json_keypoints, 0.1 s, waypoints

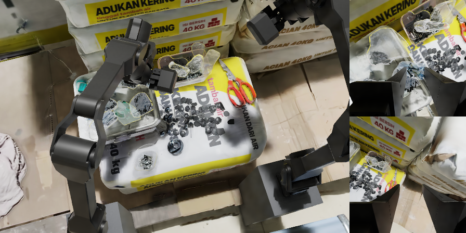R 349 -271 379, 52 0 -85, 37 -90 23, 39. L 365 41 149, 16 -23 -96, -53 -84 11, 26. Camera -86 79 1025, 35 -9 -93, -25 -97 0
{"right": {"points": [286.6, -271.1, 481.1, 338.4, -244.1, 372.1, 360.6, -297.5, 385.6]}, "left": {"points": [346.6, 68.9, 263.8, 353.1, 21.9, 151.2, 377.7, 61.0, 145.9]}}

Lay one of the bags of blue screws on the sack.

{"right": {"points": [286.3, -270.9, 480.4, 338.4, -243.5, 371.6, 360.7, -297.8, 385.2]}, "left": {"points": [303.1, -65.8, 220.8, 301.8, -108.7, 107.1, 334.1, -86.5, 105.1]}}
